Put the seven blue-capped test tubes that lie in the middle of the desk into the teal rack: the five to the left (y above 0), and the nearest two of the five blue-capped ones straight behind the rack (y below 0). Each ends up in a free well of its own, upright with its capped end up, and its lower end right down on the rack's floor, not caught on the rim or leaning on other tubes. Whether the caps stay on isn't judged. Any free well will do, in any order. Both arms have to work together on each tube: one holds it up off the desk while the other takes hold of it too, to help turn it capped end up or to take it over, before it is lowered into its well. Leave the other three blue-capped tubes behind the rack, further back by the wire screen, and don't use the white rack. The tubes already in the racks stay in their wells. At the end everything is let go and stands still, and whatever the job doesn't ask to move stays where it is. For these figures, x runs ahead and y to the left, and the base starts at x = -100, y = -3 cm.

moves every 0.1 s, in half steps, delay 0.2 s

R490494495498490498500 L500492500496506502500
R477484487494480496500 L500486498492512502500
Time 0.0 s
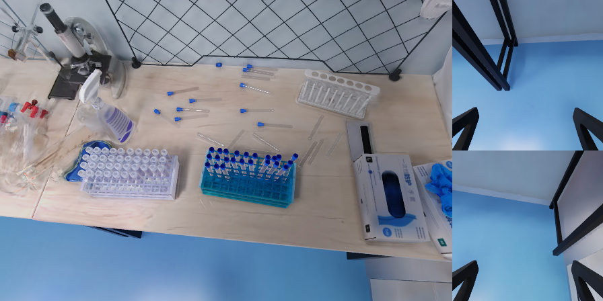C565 R561698209511553584599485496099e564675090 L427702214494555583599513498099e417676097

R460458472494470492500 L498456502490520507500
R440436459494464492500 L494432504488524509500
R421430448494460492500 L497412510492526508500
R421428450494460492500 L499410510494526508500
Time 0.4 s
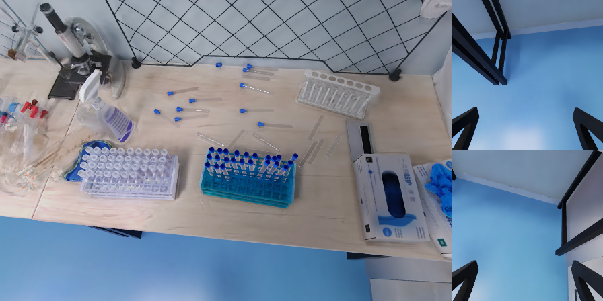C565 R554693205498559581597482515099e568674090 L428700211502565576598515485099e412674099

R423428450494460492500 L500418506492526508500
R425428452496462492500 L500420504490526509500
R423426454496460492500 L500420506490526509500
R421424456496460492500 L498420506491526511500
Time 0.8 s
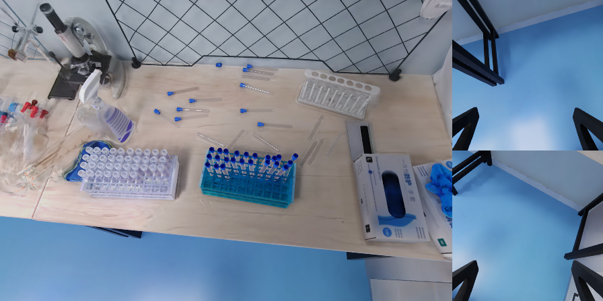C565 R539682194481567572589481542099e574672090 L429686211513572568592516465099e402669105

R426416464498460492500 L498424504490524509500
R422418460498460494500 L498424504490524509500
R424424458498460492500 L500426502490526509500
R421426456496460494500 L498426504491526511500e439434557
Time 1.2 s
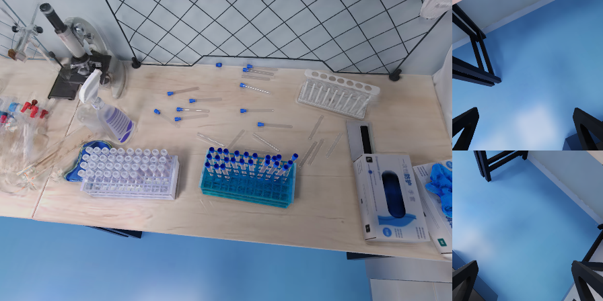C565 R525670185466574558573482566099e578669097 L430672211521579557584516448099e393662115

R424424458496460494500e533458592 L496428504489524511500e431422558
R424424458496460494500e550436611 L490430501487526515500
R431432454497458486500 L496432502487524511500
R429434452495458490500 L500436502486524509500e433390554
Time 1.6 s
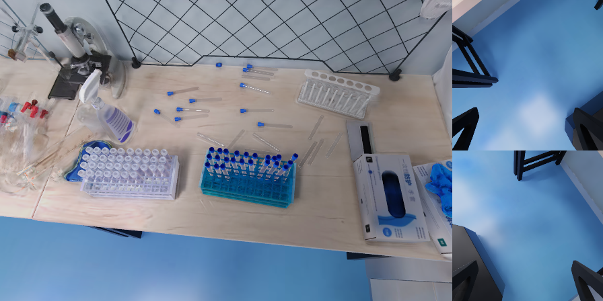C565 R510657176455579541553487584099e581661113 L431658210526586545571514432099e383648126

R425436448495456490500e534376640 L486442501485524513500e423362548
R433436452495458488500e509372634 L474440503485522515500
R431438450495458488500 L484440505485520513500
R429440450494458492500 L492444502485522511500e470366542
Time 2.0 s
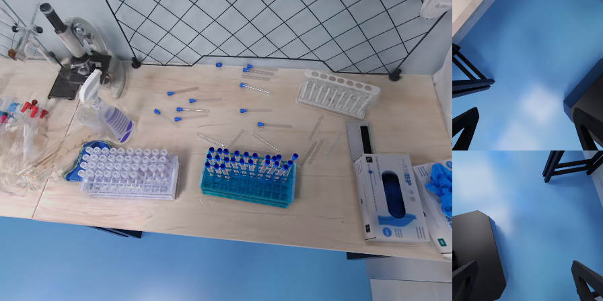C565 R496645167450584522527491596099e587641138 L432644209529591531556509418099e373627136

R419438444492456494500e439398601 L486442501485522513500
R423438452494460492500e431392594 L476438505485518515500
R446456471498470492500 L484458505488514509500
R461476482496478494500 L482474507492510508500
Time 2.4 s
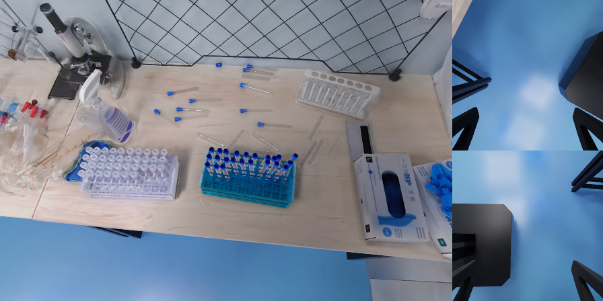C565 R482632156452587501498497600099e580623156 L434632208529595514539502408099e369604144

R483496491494490496500e487466519 L482498501492502504500e498460502
R492500502e501468510 L484502505e498476498
L486500503
R502504502 L488500501
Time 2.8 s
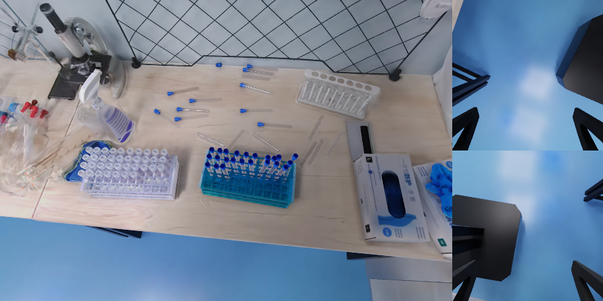C565 R477628153453588496488499599099e574614163 L433629208525596510534501406099e369593147

R502506502 L490498501
R502504502 L490498501
L492498502
L496500502
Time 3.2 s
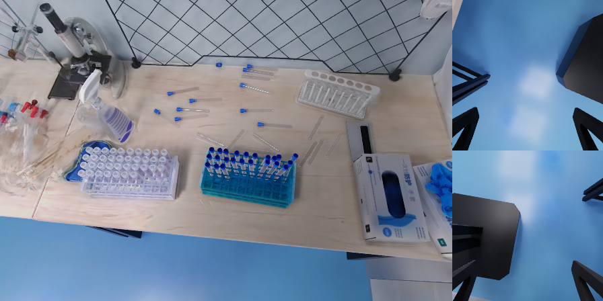C565 R477629153454588495489499599099e574612164 L432629208525596510535501406099e369592146

hold
hold
hold
B505501499
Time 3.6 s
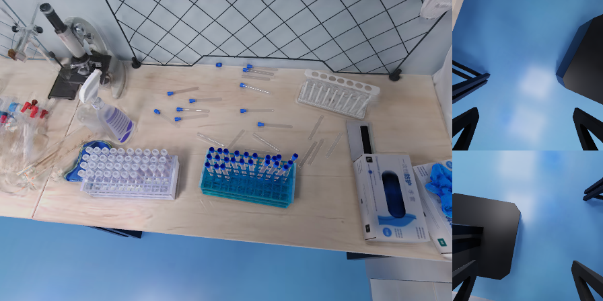C565 R477629153454589495489499599099e574612164 L432629209525596510535501406099e369592147

B510502498
B515502497
B519503496
B521504496
B521504495
B521504495
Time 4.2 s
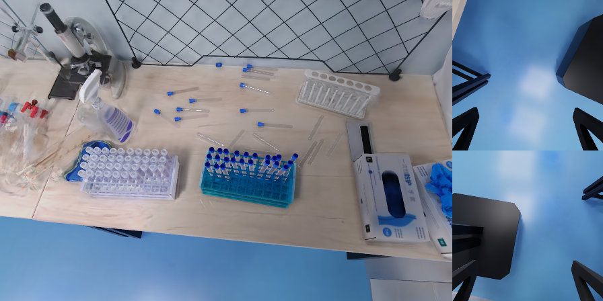C565 R477629157454589496489499599099e575612166 L432629212525596510535501406099e369592150

B521504495
B521504495
B520504495
B520504495
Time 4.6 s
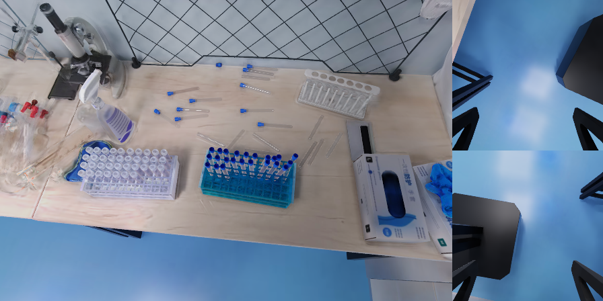C565 R478629162454589496490499600099e575612171 L433629218525596510534501406099e370592156

B520504496
B521504496
B521504495
B521504495
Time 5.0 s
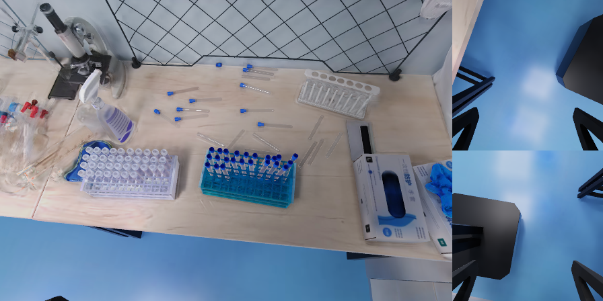C565 R478629167454589496491499600099e576612175 L434629223525596509533501406099e370592162

B521504495
B521504495
B521504496
B521504496
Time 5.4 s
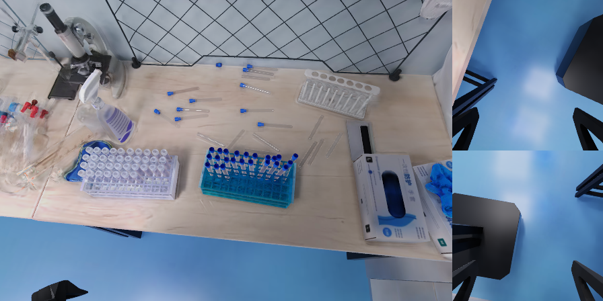C565 R479629172454589497492499600099e576612179 L436629229525596509532501405099e371592168

B521504495
B520504495
B520504495
B520503495
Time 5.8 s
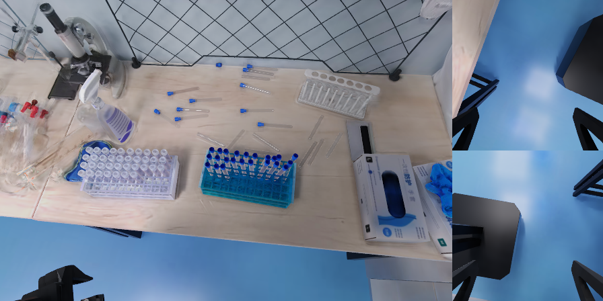C565 R480629177454589497493499600099e577612183 L437629234525596509531501405099e371592174

B520503495
B521504496
B521504496
B521504495
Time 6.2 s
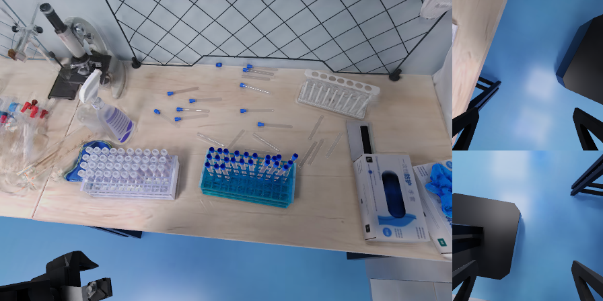C565 R480629182454589498494499600099e578612187 L438629240525596509530501405099e372592180

B521504495
B521504495
B521504495
B520504496
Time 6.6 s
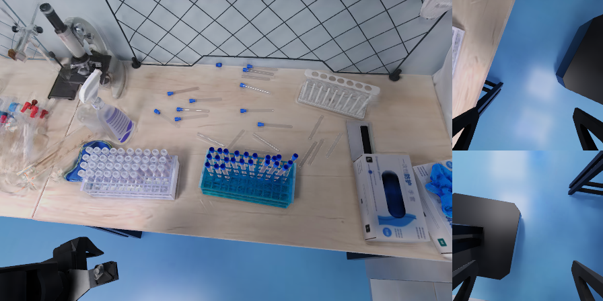C565 R481629187454589498495499600099e579612191 L439629245525596508529501404099e373592187

B520504496
B520504495
B521504495
B521504495
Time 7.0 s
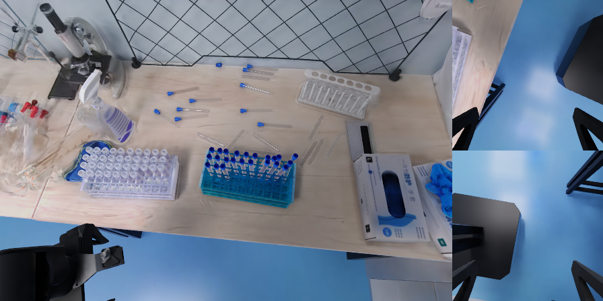C565 R482629192453589499496499600099e580612195 L440629250526596508529501404099e373592193

B521504495
B521504495
B521504495
B521504496
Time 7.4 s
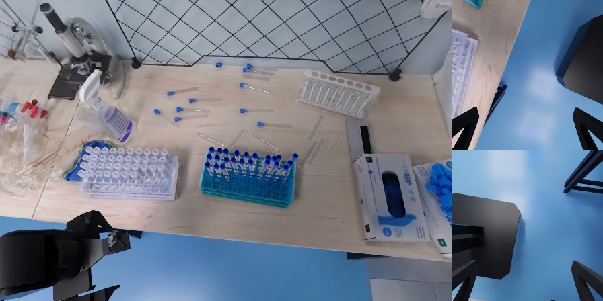C565 R483629197453589499497499600099e580612199 L442629256526596508528501404099e374592199

B521504496
B520504496
B520504495
B520504495
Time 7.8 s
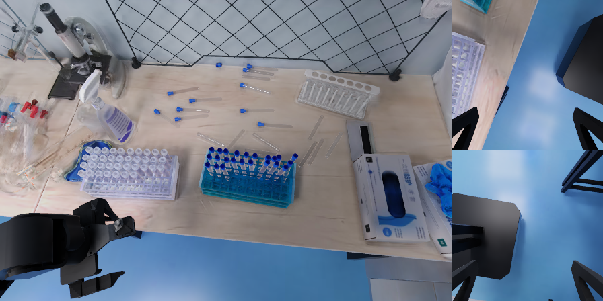C565 R483629202453589500498499600099e581612203 L443629261526596508527501404099e375592205

B520504495
B521504495
B521504495
B521504495
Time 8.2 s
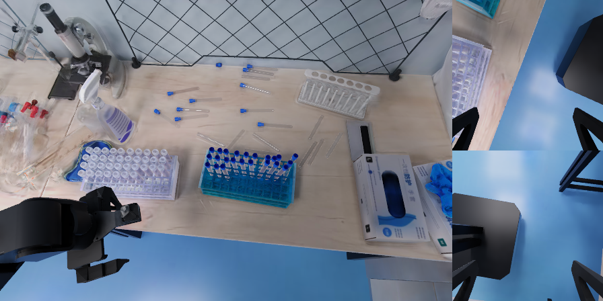C565 R484629207453589500499499600099e582612207 L445629267526596507526501403099e376592211

B521504496
B521504496
B521504496
B521504495
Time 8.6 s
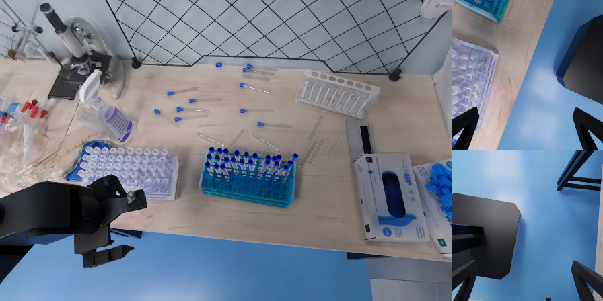C565 R485629212453589500500499600099e583612211 L446629272526596507525501403099e377592217

B521504495
B520504495
B520504495
B520504495
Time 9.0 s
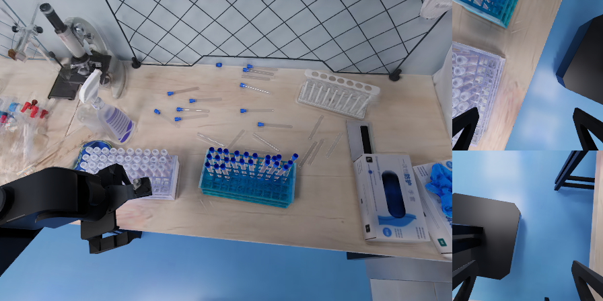C565 R486629217453589501501499600099e584612215 L448629277526596507524501403099e378592223

B520504495
B521504495
B521504496
B521504496
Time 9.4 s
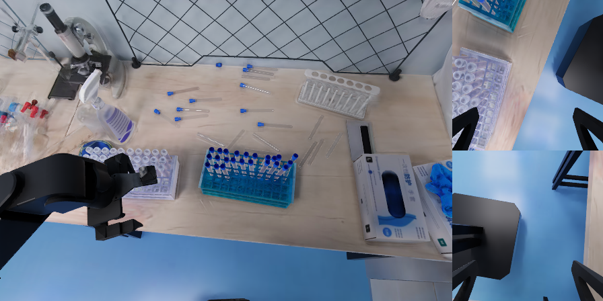C565 R487629222453589501502499600099e585612219 L450629283526596507523501403099e379592229

B521504495
B521504495
B520504495
B520504495
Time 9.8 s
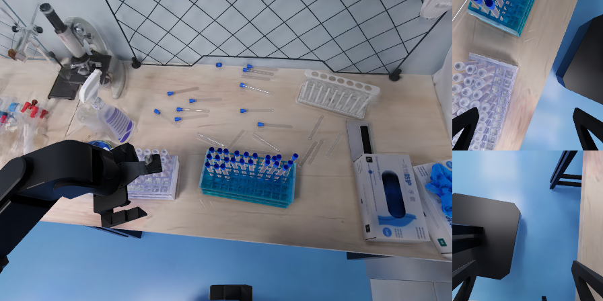C565 R489629227454589502503499600099e586612223 L451629288526596506522501402099e380592235

B520504496
B520504496
B521504495
B521504495
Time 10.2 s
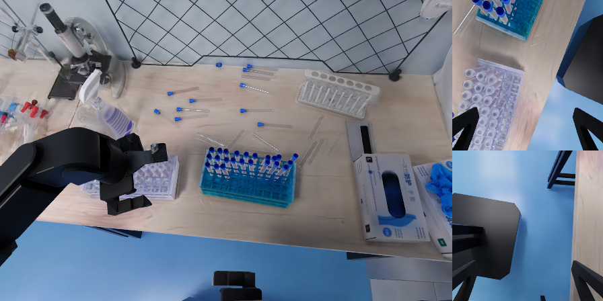C565 R490629232454589502504499600099e587612227 L453629293526596506521501402099e382592241

B521504495
B521504495
B521504495
B521504495
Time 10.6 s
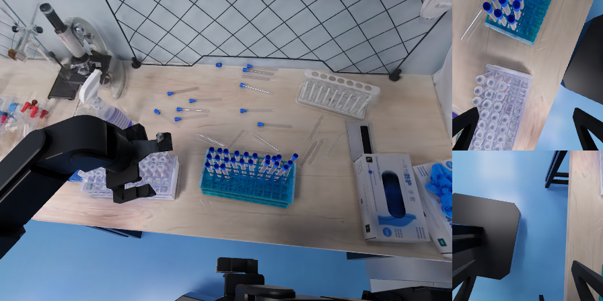C565 R491629237454589503505499600099e589612231 L455629298526596506520501402099e383592247

B520504496
B520504496
B520504496
B520504495
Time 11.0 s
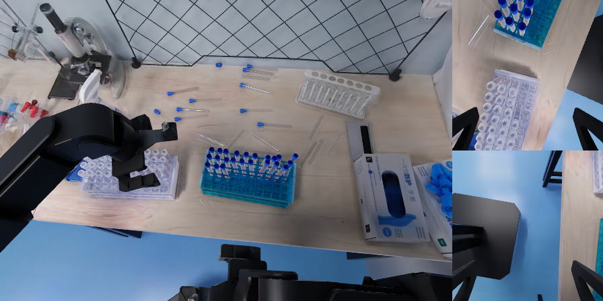C565 R492629242454589503506499600099e590612235 L457629304526596506519501402099e384592253

B521504495
B521504495
B521504495
B521504495
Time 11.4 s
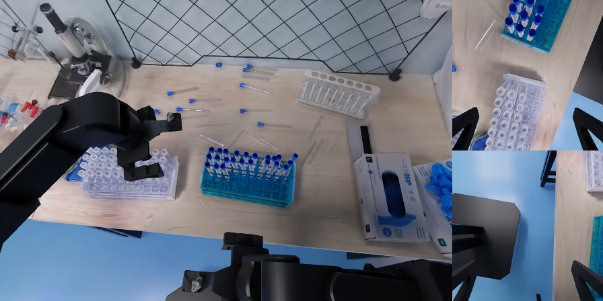C565 R493629246454589504507499600099e591612239 L459629309526596505518501402099e386592258

B521504496
B521504496
B521504495
B520503495
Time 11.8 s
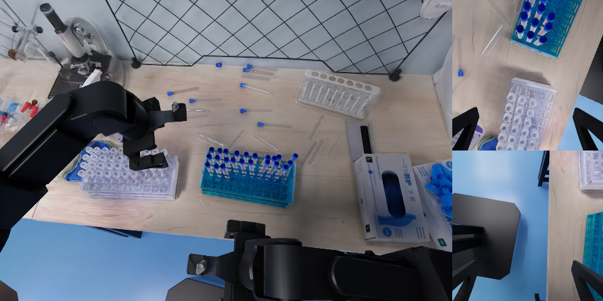C565 R494629251454589504507499600099e592612243 L460629314526596505517501402099e387592264

B520503495
B520503495
B521503495
B521503496
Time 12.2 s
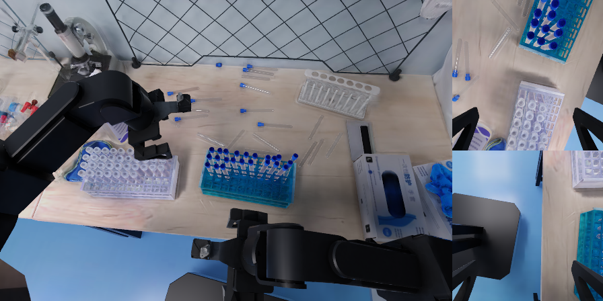C565 R496629256454589504508499600099e593612247 L462629319526596505516501401099e388592270

B521503496
B521502495
B521502495
B521502495
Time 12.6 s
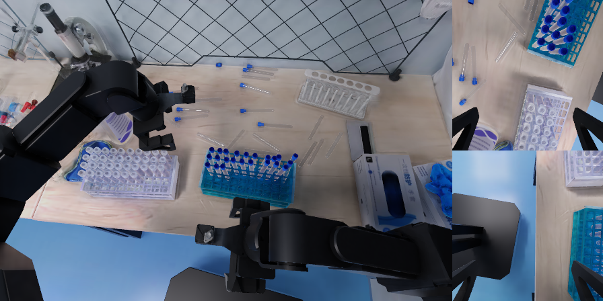C565 R497629261454589505509499600099e594612251 L464629325526596505516501401099e390592276

B521502495
B521502496
B521502496
B521502495
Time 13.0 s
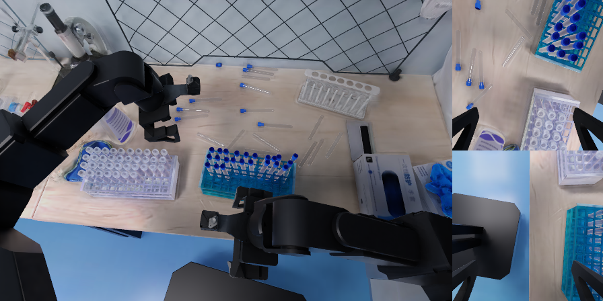C565 R498629266454589505510499599099e596612255 L466629330526596504515501401099e391592282

B521503495
B521503495
B521503495
B521502496
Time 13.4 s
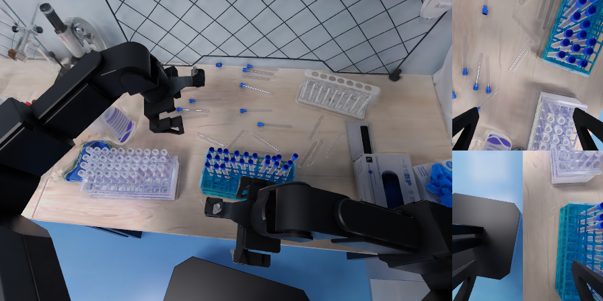C565 R500629271454589506511499599099e597612259 L468629335527596504514501401099e393592288

B521502496
B521502495
B521502495
B521502495
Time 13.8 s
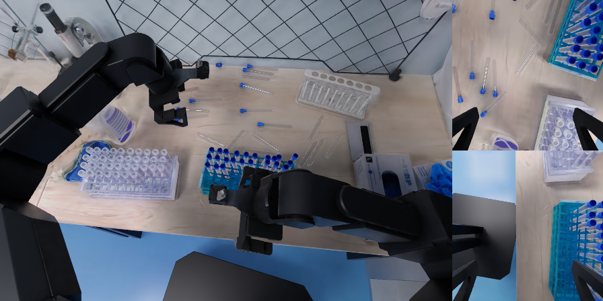C565 R501629276454589506512499599099e598612263 L470629340527596504513501401099e395592294

B521502495
B521502496
B521503496
B521503496
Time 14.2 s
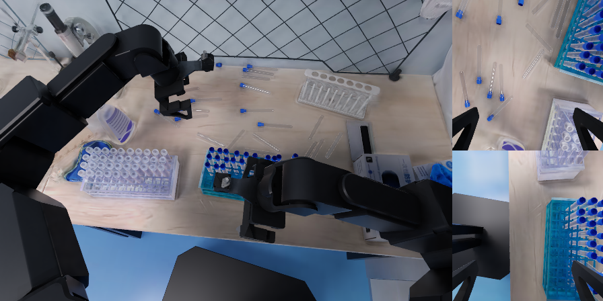C565 R503629281454589507513499599099e600612267 L473629345527596504512501401099e396592300

B521503495
B521502495
B521502495
B521502495
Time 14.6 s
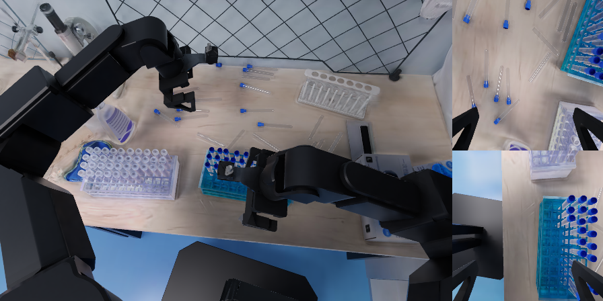C565 R505629285454589507514499599099e601612271 L475629350527596503511501401099e398592305

B521502495
B521502495
B521502496
B521502496
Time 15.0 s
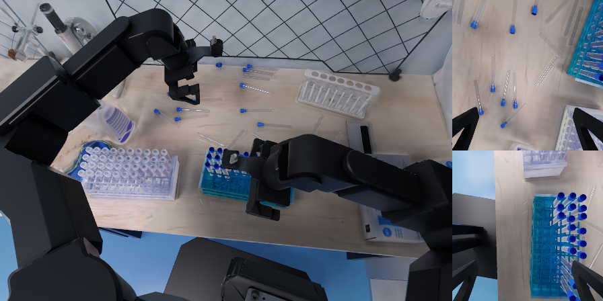C565 R506629290454589508515499599099e603612275 L477629355527596503510501400099e400592311

B520503495
B520503495
B521503495
B521502495
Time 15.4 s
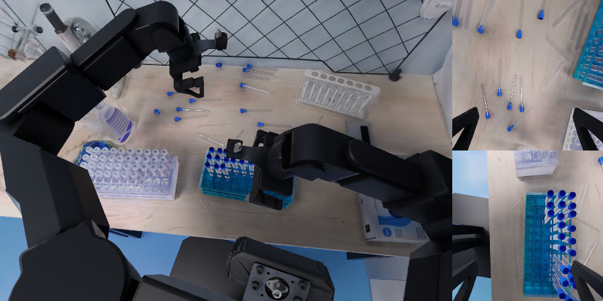C565 R508629295454589508516499599099e604612278 L479629360527596503509501400099e402592317

B521502495
B521502496
B521502496
B516502497
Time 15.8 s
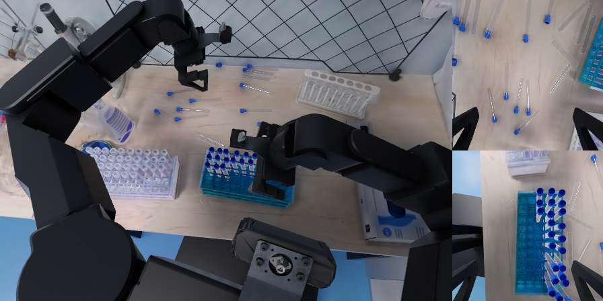C565 R510629300454589508517499599099e606612282 L482629365527596503508501400099e404592322

B511501498
B506500499
hold
hold
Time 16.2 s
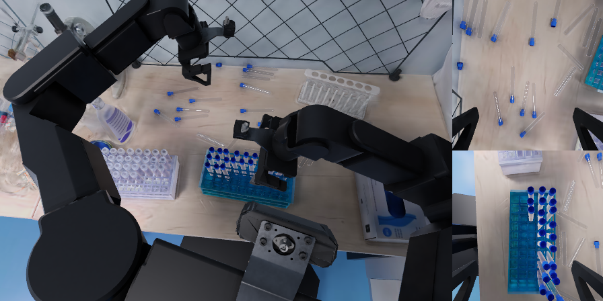C565 R511629303454589509517499598099e607612285 L483629369527596503507501400099e405592326

hold
R500502500500500500460 L496512506499502503466
R500502500500500500460 L493524511499502504466
R500502500500500500460e514458503 L487550524498502507479
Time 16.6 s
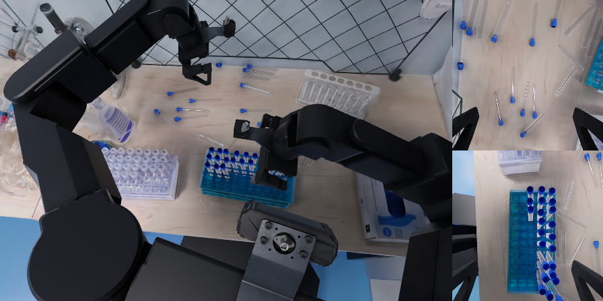C565 R511629303454589509517499598086e607611285 L483629369527596502506501400086e406592327

R500502500500500500468e517444505 L484572531498502507500e517490511
R511500502502500495484 L481582530494500508500e519486512
R499502498498500501495 L473578531497500516500
R494504496e510450503 L487560530501498508500
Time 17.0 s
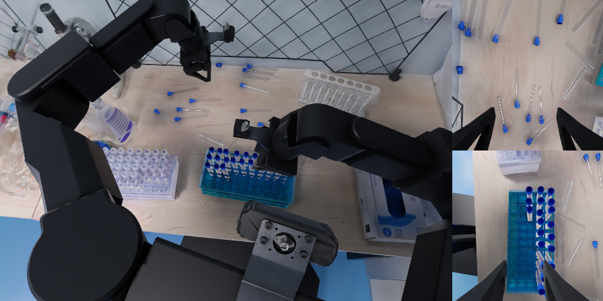C565 R512628304455589510518498598032e609605286 L481640373523597500503500400064e408592328

R494504496e512434504 L496562518498500507500
R510500505504500494500 L492560507494502506500e519498512
R503496503 L493556505496500506500e519492510
R497500497e504452501 L492538507498500507500
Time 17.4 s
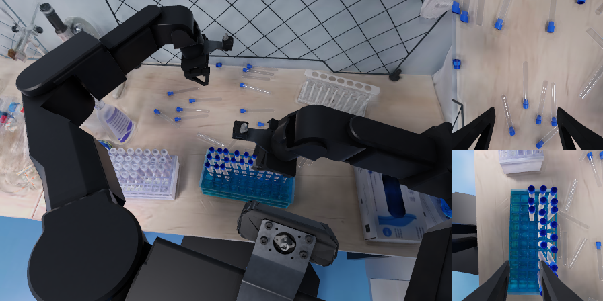C565 R511629303455589509518499598032e610599286 L480649377521598501503500400064e411592330

R497502497e505442502 L500526506
R510502503 L503526503
L500528500499500504500
R496502495 L497530497498500507500
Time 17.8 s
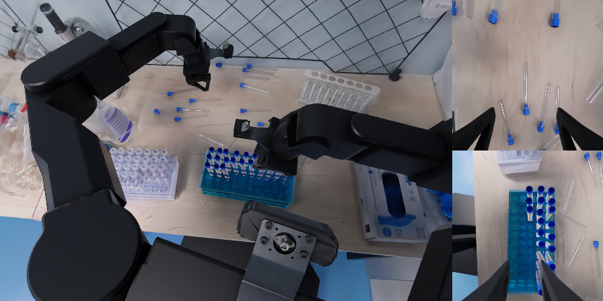C565 R511629304455589510518498598032e611593286 L480653379520598501503501400064e413592331

R497502497e501464502 L498534494e510500505
Re501462502 L499534496e510500505
R505498502 L496528499
L499510504
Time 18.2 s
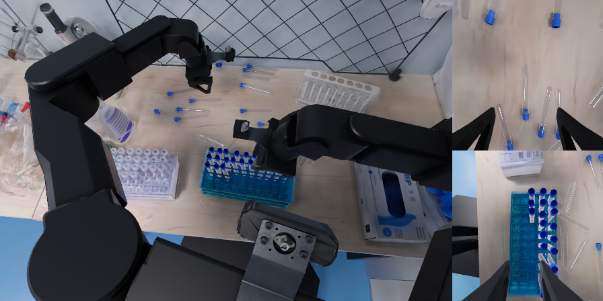C565 R511629303454589508517499599032e611591286 L480658378518598499502499400064e414592332

L499508503
L498508501
L498508501
L500508500
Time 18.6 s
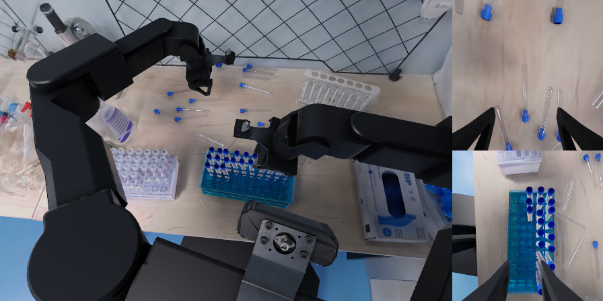C565 R511629303454588509517499599032e611589286 L480659378518598500502500400064e415592332

L500506500
L500506500
L497506499
L497504499
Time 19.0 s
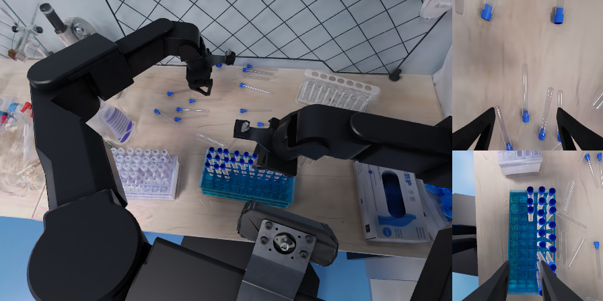C565 R511629303454588509517499598032e611588286 L480659378518598500502500400064e415592332

hold
hold
L500508500499500498471
L500516500500500500471
L500534500500498500483
